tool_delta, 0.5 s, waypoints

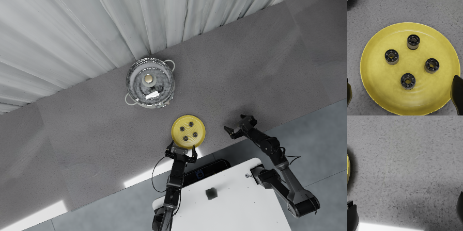R 306 1092 37, -47 75 46, 82 19 54, 99. L 47 1074 -78, 18 71 68, 97 0 -25, 98. Camera 1185, 0 100 7, 100 0 0

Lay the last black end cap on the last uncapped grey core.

R500500500500499499501 L464512484498492503501
